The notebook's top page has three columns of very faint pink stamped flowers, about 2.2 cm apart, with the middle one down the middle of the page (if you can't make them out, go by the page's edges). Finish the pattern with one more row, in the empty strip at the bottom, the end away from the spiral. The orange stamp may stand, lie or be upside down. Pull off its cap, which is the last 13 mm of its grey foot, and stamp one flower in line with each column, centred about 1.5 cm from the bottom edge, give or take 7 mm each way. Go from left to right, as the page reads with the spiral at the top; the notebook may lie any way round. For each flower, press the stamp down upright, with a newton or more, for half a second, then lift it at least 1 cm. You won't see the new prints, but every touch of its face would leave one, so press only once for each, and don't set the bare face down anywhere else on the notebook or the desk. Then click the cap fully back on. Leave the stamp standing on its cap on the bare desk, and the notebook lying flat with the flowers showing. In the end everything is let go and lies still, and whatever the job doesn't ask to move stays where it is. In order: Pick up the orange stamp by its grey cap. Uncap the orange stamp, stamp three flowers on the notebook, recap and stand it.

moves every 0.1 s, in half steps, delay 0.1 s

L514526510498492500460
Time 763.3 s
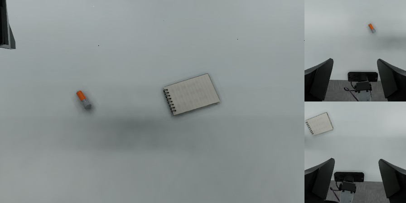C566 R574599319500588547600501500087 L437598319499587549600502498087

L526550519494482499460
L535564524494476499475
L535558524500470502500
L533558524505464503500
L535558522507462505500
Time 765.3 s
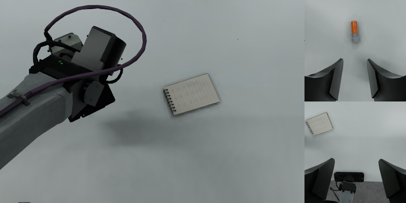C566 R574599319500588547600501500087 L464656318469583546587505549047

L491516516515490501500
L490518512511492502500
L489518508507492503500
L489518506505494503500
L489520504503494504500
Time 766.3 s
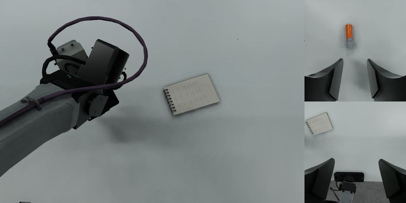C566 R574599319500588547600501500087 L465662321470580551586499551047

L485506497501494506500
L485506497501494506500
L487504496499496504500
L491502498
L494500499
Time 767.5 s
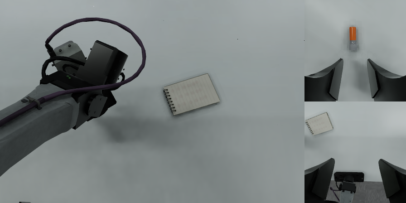C566 R574599319500588547600501500087 L463664321466579550584501554047

L490524514
L496518519506498499500
L498514521506498497500
L499512516
L500510512
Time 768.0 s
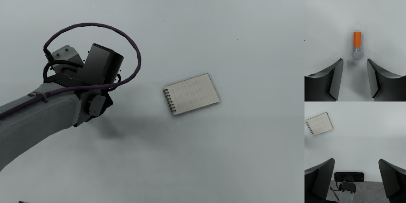C566 R574599319500588547600501500087 L460669322464579549582502557047

L500512512
L500512512
L502512510
L504510509502506500500
L505508507502506500500
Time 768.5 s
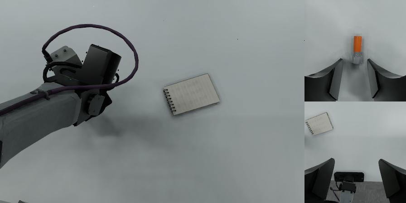C566 R574599319500588547600501500087 L459671323463579549581501559047

L503504506502506500500
L503502506500506500500
L503500504500506500500
L505500505500506500500
L505500505500506500500
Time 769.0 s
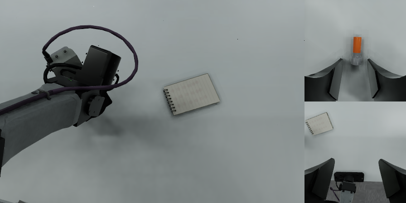C566 R574599319500588547600501500087 L459672324463579549581501559047

L505500503500506500500
L504500501
L504502499
L504502499
L504502499
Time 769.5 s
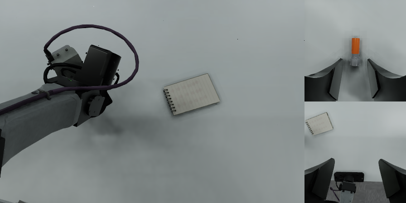C566 R574599319500588547600501500087 L459671325464578551582501557047

L504502497
L504502497
L504502497500500498460
L504500499500500498460
L502500500500500498470
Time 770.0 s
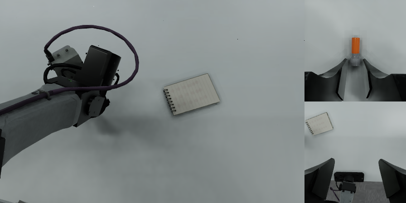C566 R574599319500588547600501500087 L459672324464579550582501557024

L500500500500500500482
L500500500500500500482
L500500500500500500482
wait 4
R484506513499490504460 L502474502
R468512526498480509460 L503446504
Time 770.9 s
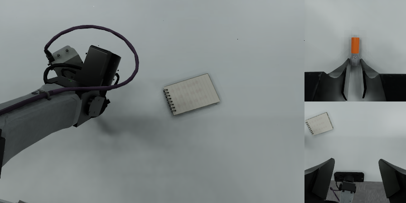C566 R574599319500588547600501500079 L460672324464579550582501557019

R452516538497472515475 L521428516506514491490
R439516544497466517500 L541412533513526483490
R431510546502462520500 L557420540519538480490
R429504542504462520500 L564434545519544480490
R428502540504462522500 L566444546523548481490
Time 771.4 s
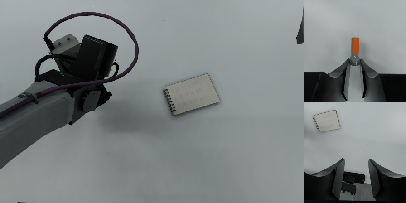C566 R567604324487590541599508512047 L464664327475579556588494547019

R426502541504462522500 L570440556529550480490
R426504539504462522500 L570434556537552479490
R424506537505462524500 L569436552539552480490
R421506534503462524500 L564438545540550484490
R419506534503462526500 L562436545544550485490
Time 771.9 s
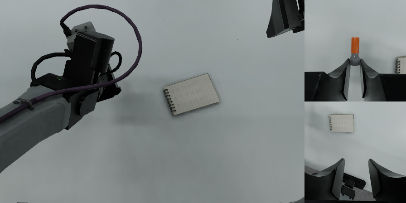C566 R556608331470589535593519531047 L475659333501574567596481519019

R418504530503462526500 L559432544546548487490
R417506526503462526500 L559428542550548486490
R415504525503462526500 L557422540553548488490
R415504523503462528500 L554420536555546489490
R414506521503462528500 L553416533557546491490
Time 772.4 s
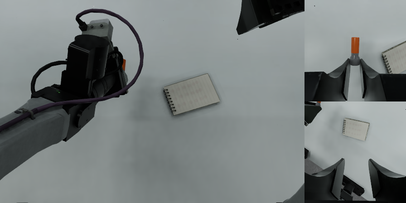C566 R544612336454585526583530548047 L484657336524561575596476489019

R414506517502462530500 L550414529560544493490
R411506515502464530500 L550414525562544494490
R411504513502464532500 L547416522564542494490
R410504507500464533500 L544424516564542496490
R410504507500464533500 L541432512566540495490
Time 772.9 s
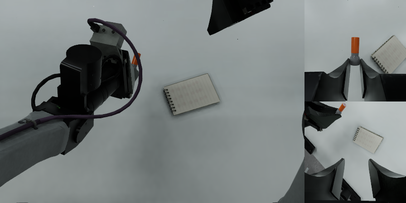C566 R530616339440578515568541561047 L491652337545542579589481460019

R409504503500466533500 L540434507565538498490
R408506499498466533500 L537430503565538500490
R430498497499474527500 L530424506555528498490
R436498496501478526500 L525418505553524498490
R442500495501480524500 L520424500546522497490
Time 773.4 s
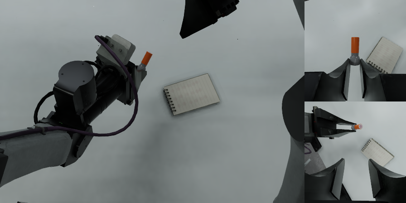C566 R518620341429570503551549570047 L496648336560522577579495439019

R442502493499480525500 L518434497543520500490
R445510490496482521500 L515442495538518499490
R455516488493486518500 L513444495536516499490
R463514487494490513500 L511448494535514499490
R466516484494492511500 L509450496533512500490
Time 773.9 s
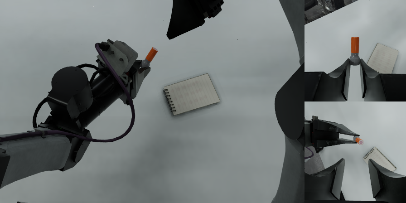C566 R511621341424565499543551575047 L498642335567510573573506432019

R468512484494492511500 L509452494530512498490
R468508482494494511500 L509454494528512499490
R470500483496494513500 L509456494528512499490
R472496483496496511500 L507460497524508499490
R476484482496496511500 L506466499520506498490
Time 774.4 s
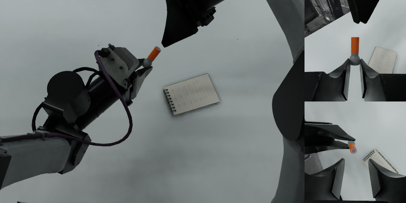C566 R509627340424565497541552575047 L499639333572503570569514429019

R479478484498496511500 L504470499516504499490
R480476481496498511500 L502472500514504497490
R482476481496498511500 L502474500512504498490
R482478479496498511500 L502474500512504498490
R484476483496496509500 L502476500512502498490
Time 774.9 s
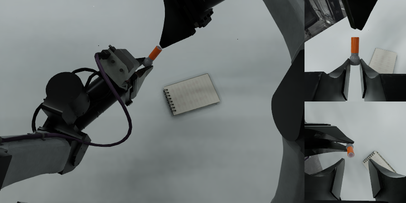C566 R508628340423564496540553575047 L500637333573501569568517428019

R489478488499498506500 L500482500510502498490
R497482493 L500486500506500499490
R500484498 L500494500
R502490498
R502496500
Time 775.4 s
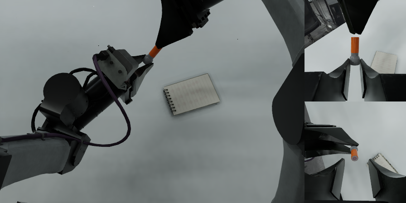C566 R506625339421561495537554575047 L500635333573497568567520428019

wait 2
R495512493497500505500
R489522488493498507500
R487526484492498510500
R484528489495498507500
R482526493497498507500
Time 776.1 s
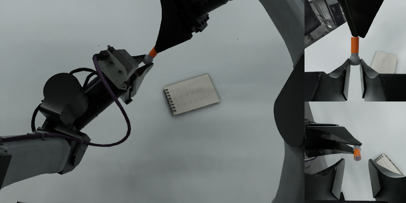C566 R505627336419558492535558573047 L500635333573497568567520428019

R483522495
R487518496
R487518496
R487520496
R489520498
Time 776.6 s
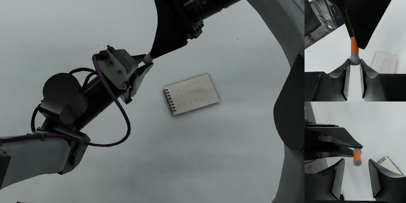C566 R503629335418557491534560573047 L500635333573497568567520429019

R489520498
R492518500
R494516499
R496512499
R496512501
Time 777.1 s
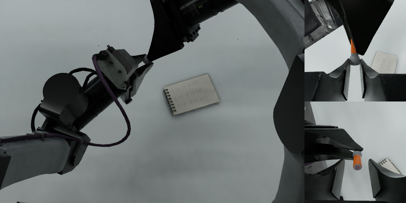C566 R501630335418557491534560573047 L500635333573497568567520429019

R498512498
R498510498
R498506500
hold
hold
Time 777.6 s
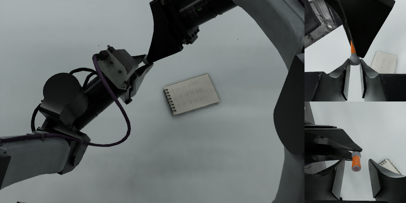C566 R501632334418556491533560573047 L500635333573497568567520428019

hold
hold
hold
R500500498500500500460
R500500498500500500460
R500500498500500500471
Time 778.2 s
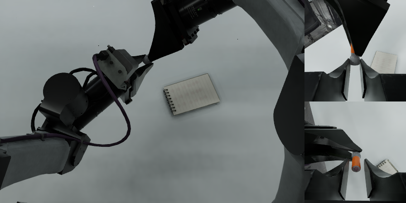C566 R501632335418556492533559573021 L500635333573497568567520428019

R500500498500500500487
R500500498498500500487
R500500500498500500487
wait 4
R505494503
R511486506
R518476511
R525468514
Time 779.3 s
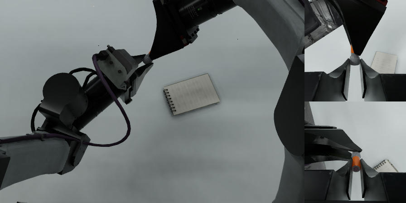C566 R501631335418556492533559574013 L500634333573496568567520429019

R529468515 L500510502
R534474518 L500522500492500502490
R538482519495500497490 L500518500494502501490
R549490521493500493490 L500512500
R560528513502500479490 L502506500
